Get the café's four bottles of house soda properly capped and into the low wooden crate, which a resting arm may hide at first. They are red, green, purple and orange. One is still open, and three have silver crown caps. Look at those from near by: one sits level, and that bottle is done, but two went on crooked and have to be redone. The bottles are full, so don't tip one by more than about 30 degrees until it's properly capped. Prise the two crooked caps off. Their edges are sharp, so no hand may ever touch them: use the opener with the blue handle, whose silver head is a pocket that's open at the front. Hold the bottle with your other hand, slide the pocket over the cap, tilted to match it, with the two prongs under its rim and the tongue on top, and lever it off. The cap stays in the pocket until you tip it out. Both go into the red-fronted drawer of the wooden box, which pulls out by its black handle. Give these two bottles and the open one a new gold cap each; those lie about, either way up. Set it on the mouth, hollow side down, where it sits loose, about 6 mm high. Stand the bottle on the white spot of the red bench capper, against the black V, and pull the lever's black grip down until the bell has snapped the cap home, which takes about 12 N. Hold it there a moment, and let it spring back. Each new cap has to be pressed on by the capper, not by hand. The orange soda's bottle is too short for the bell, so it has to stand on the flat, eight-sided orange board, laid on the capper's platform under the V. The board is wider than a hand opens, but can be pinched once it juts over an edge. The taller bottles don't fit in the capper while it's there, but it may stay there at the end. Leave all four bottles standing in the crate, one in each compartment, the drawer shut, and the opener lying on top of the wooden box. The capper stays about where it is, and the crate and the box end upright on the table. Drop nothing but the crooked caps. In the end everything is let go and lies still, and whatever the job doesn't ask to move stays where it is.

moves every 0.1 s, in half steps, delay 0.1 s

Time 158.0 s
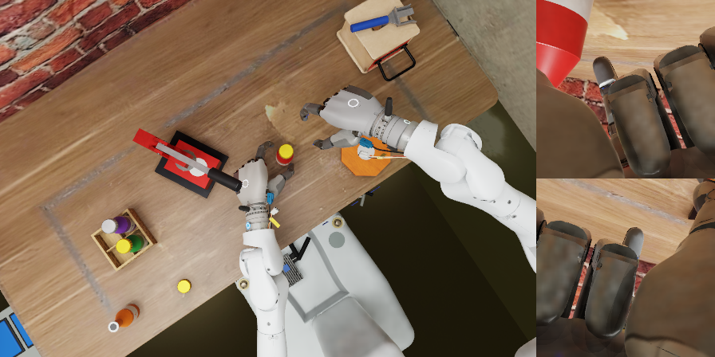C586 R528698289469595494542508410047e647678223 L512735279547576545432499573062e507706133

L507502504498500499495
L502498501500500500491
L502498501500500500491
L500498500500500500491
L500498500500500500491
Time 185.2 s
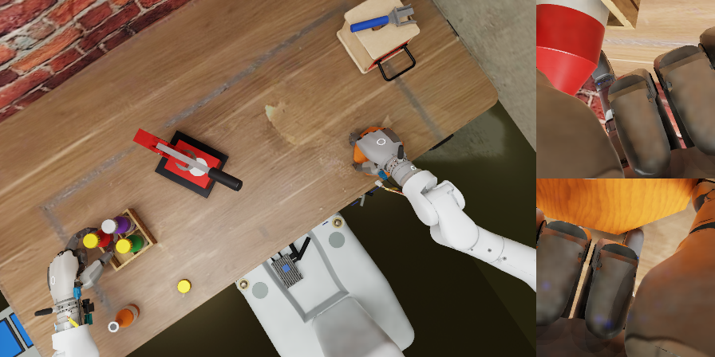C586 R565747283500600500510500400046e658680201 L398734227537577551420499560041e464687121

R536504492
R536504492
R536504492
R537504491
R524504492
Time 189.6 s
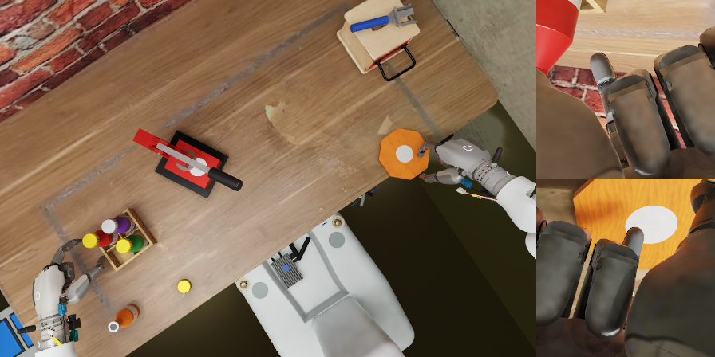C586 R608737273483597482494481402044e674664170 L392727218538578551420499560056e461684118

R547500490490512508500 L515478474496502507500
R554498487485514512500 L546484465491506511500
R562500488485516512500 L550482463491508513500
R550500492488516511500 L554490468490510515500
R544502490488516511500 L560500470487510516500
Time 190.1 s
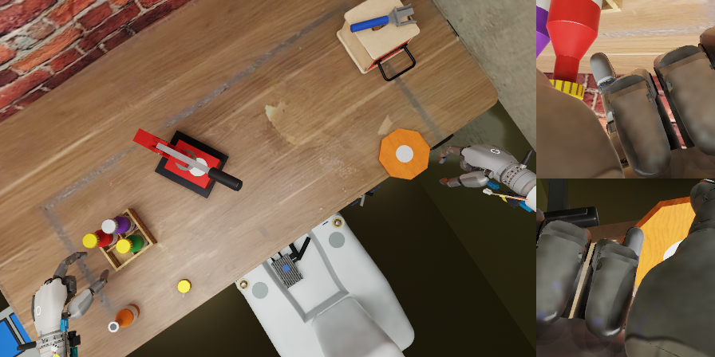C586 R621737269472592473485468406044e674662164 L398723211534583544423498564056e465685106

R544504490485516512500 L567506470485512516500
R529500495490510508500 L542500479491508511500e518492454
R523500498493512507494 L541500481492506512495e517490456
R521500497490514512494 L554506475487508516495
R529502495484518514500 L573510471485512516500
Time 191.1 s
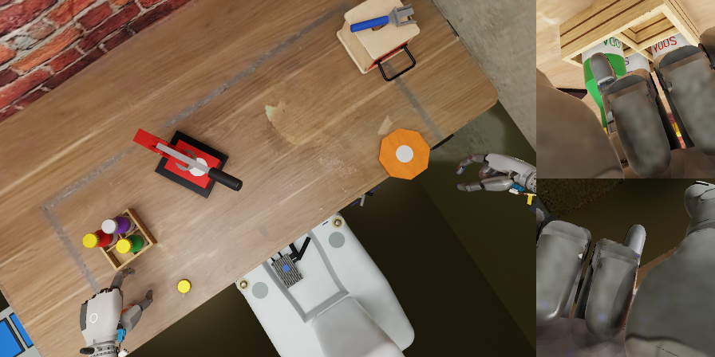C586 R633740264448577463472444422038e672664162 L425729198517597519435497576054e478683085

R503500502493510507500e501500506 L543504485494508510500
R501500498488512511500 L550512478489510514500
R503504495487516513500 L569518473486512515500
R501500503493510507500 L545508486492506509500
R493500500488514511495 L538516489495506508500
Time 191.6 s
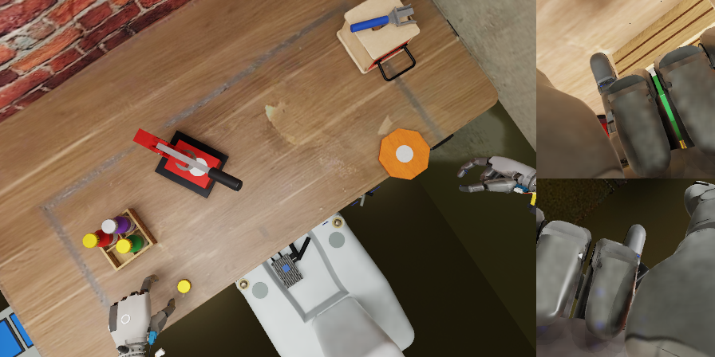C586 R634741263438569463469435431038e671665162 L437733193508599507441499581054e484682078

R486502500484522518495 L539532487492508512500
R478506500481526521500 L546536487493508507500
R474508500479524522500 L536526492495506504500
R467506503480524523500 L521514497
R465506506480526523500 L514506500499502502500
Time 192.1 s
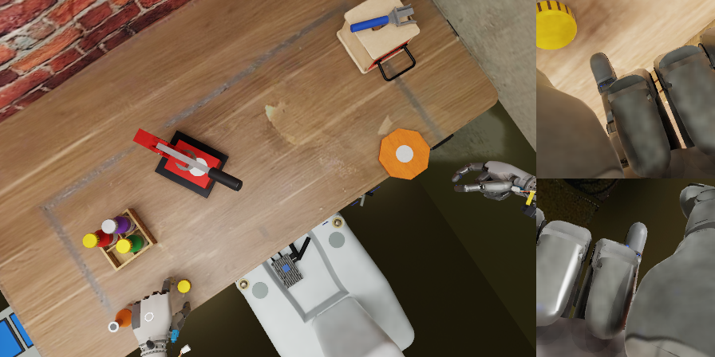C586 R630743262422552466469420449033e669670163 L445740190501600501445500584054e488682074

R460508507480526523500 L507502500
R457508508480524523500 L504498500
R454506508482524524500
R454506508480526523500 L501496503
R453506510480526523500
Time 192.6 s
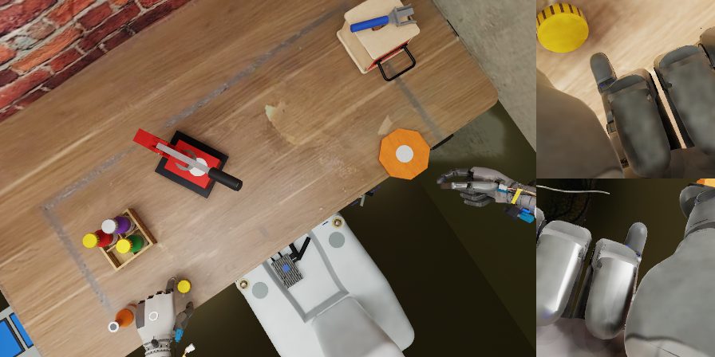C586 R621746262407530478477407472033e663677164 L446741190500600500446500584054e488682074

R450506511482526524500
R452504512483524522500
R459504509485520519500
R466500512490516515500
R480500509496508509500
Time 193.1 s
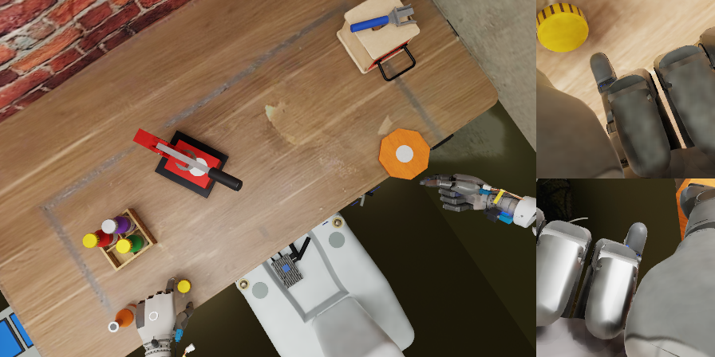C586 R612748262401510494490401491033e655685164 L446741190500600500446500584054e488682074

R483498508497506508500
R484500506496508507500
R481500507493510507500e492506502
R483498508496508507500e494504501
R484498506496506507500
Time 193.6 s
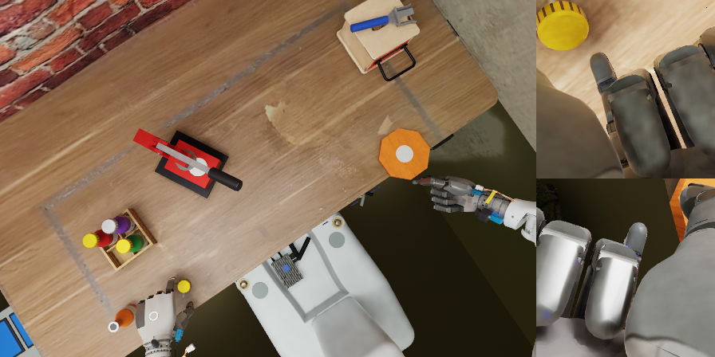C586 R607749263400504502496400497033e651688164 L446740190500600500446500584054e488682074

R485502505493508507500
R488498507497506505500
R496496507
R501496506
R501496506
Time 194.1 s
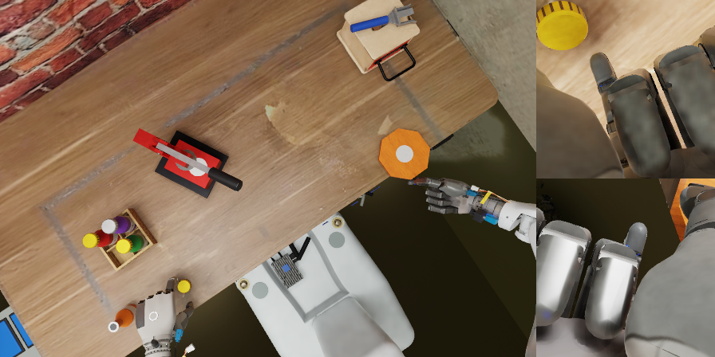C586 R605750263400500506500400501033e649690164 L446740190500600500446500584054e488682074

R501496506
R501496506
R501496506
R501496506
R500496504
R498496503
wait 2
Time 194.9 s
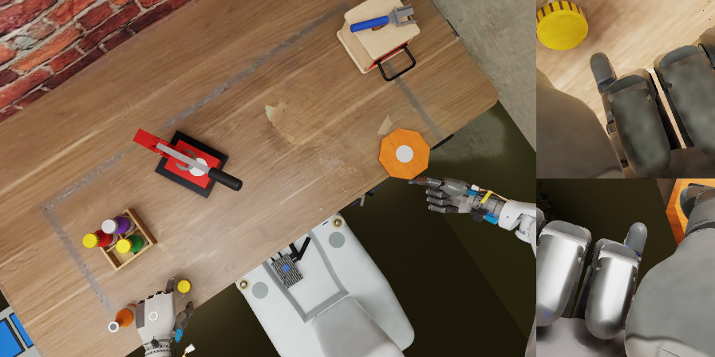C586 R605749263400500506500400501033e649690164 L446740190500600501446500584054e488682074

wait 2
R496502517
R493502533
R487502542
R483500541
R487500525500500500468
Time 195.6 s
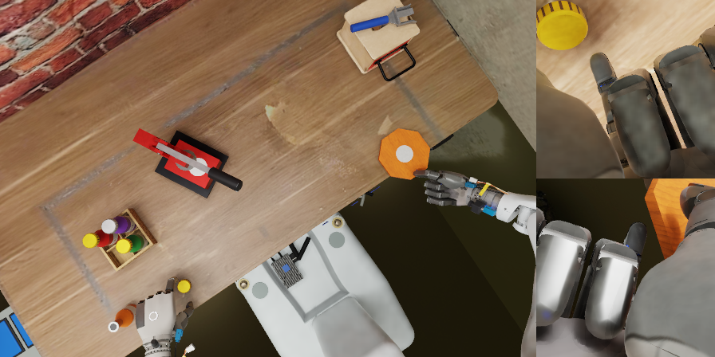C586 R604749269400500506500400500033e648691169 L446740190500600501446500584054e488682074

R494500510500500500468e508496510
R498504499500498500494e511492502
R500502496
R500504496
hold
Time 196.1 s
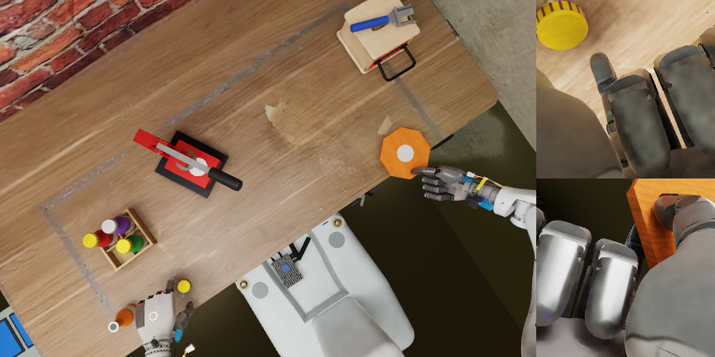C586 R603749272400500506500400500005e649691172 L446740190500600501446500584054e488682074

R499484497
R499464497
R500450500
R502450501
R502470501e516488498
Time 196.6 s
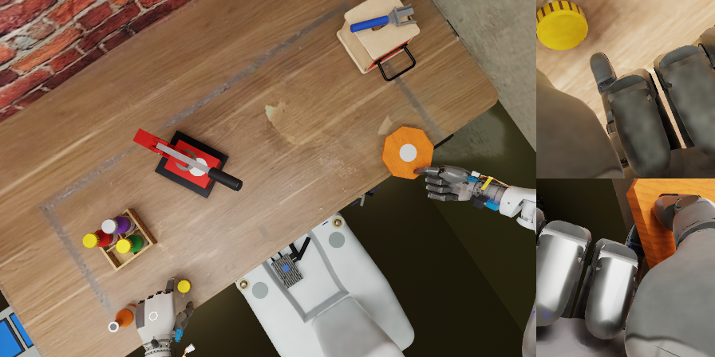C586 R602743271400500505500400500005e649691171 L446740190500600501446500584054e488682074

R499488502e514490497
R502500497
R502504494
hold
hold
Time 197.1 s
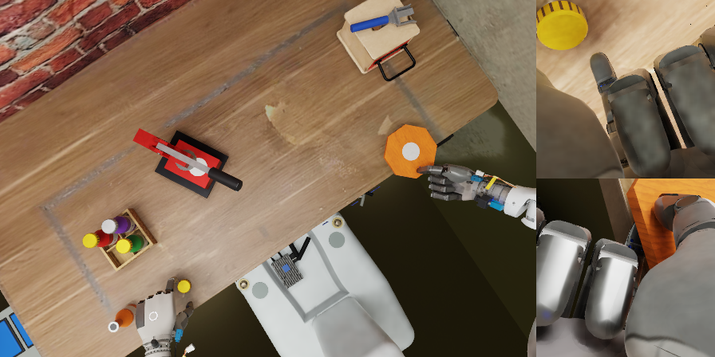C586 R603740272400500505500400500005e652689171 L446740190500600501446500584054e488682074

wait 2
R483486482502488511498
R470472466504476519498
R458474459503472518498
R451478461503474514498
R456482472502482511498e527478513
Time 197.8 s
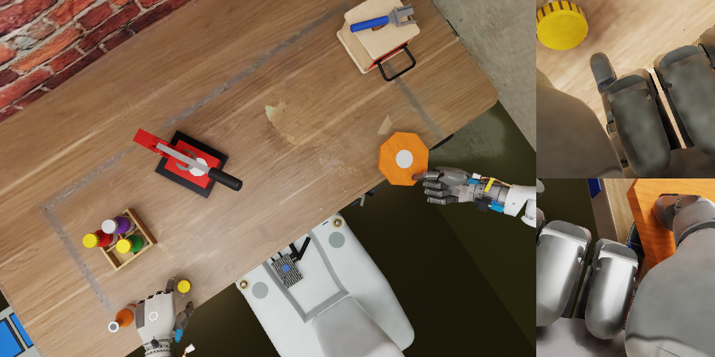C586 R595734266401488490512401498005e656686172 L446740190500600501446500584054e488682074

R450488482500486507498e516486515
R440494483500488504498
R428490487501488506498
R422486492502490504498
R421488494501490503498e487514525
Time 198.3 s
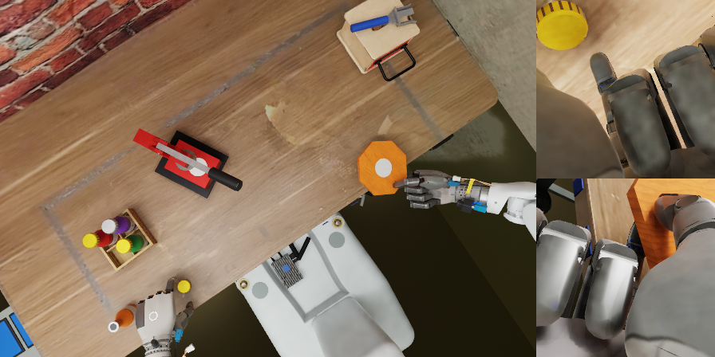C586 R581732261404483479518402499005e657685176 L446740190500600501446500584054e488682074

R419486496501492503498e487512527
R421488497502492501498
R420488498500492500498
R419486500500492500498
R418484502502492501498e479514536
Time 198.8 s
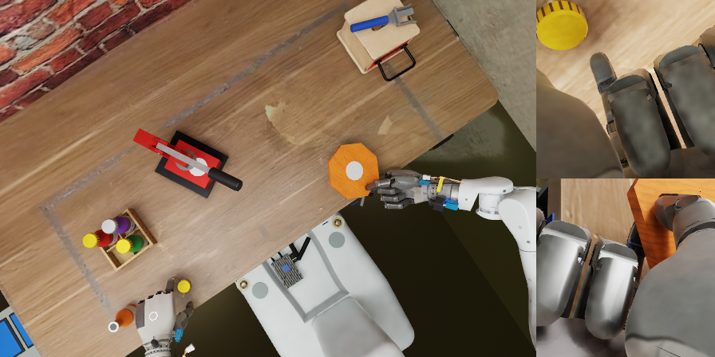C586 R563731260405483474517401501005e652690181 L446740190500600501446500584054e488682074

R418484502502492501498e483510541
R423490501501492498498
R423492501499494497498
R420486503501494498498
R417480504500492500498e470508550
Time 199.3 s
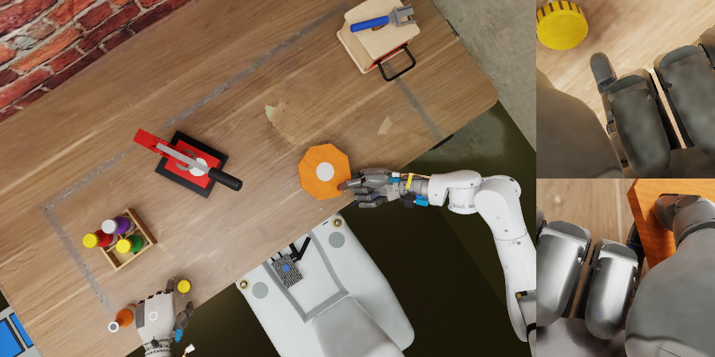C586 R545730260406486469514401502005e644694189 L446740190500600501446500584054e488682074

R417482506501492498498e476502556
R423492505500492496498
R421492504500494496498
R418488502499494497498e455508547
R416486501499494497498e462500552
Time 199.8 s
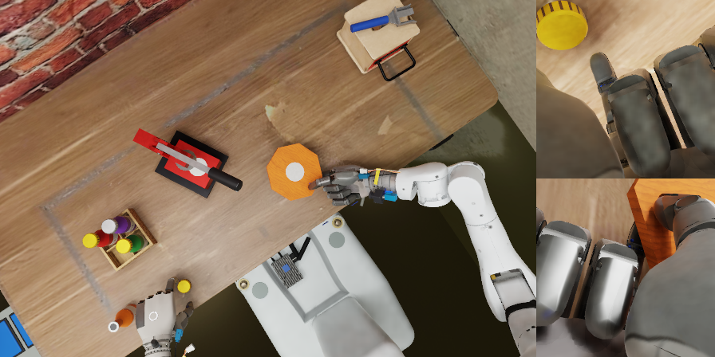C586 R526729260407489464510401503004e633697200 L446740190500600501446500584054e488682074

R422494502502492494498
R421496501502492494498
R417494499502494494498
R417494496500494493498e459490552
R418496495500494493498e468484558
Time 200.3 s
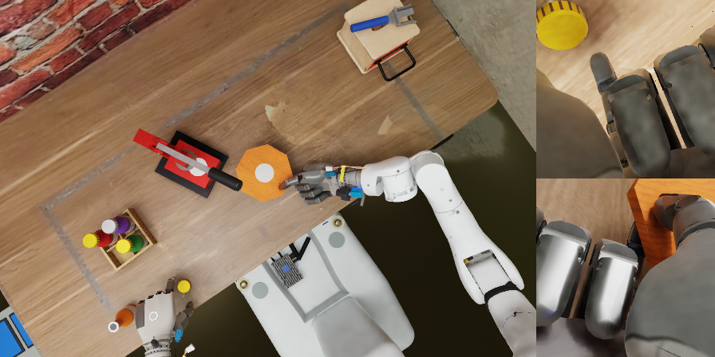C586 R508729260409495460504400504004e621698209 L446740190500600501446500584054e488682074

R427508496502494489498
R431508496501494491498
R448498495e475484539
R458496499502496497498e490480541
R467506500503496492498
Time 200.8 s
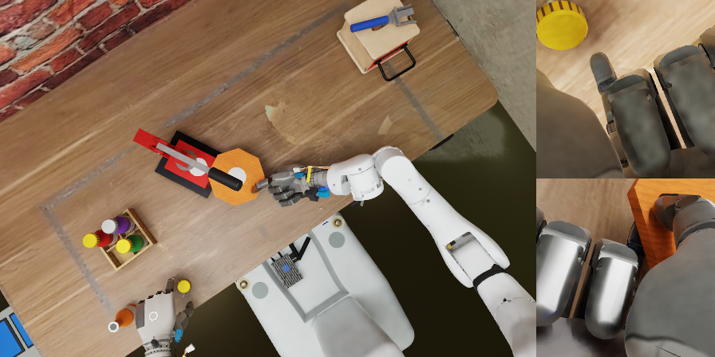C586 R492731258410500456497400504004e613695219 L446740190500600501446500584054e488682074

R467504500502498494498
R468498498500498496498
R475500498e494482532
R478498500e503478533
R486502503502498497498
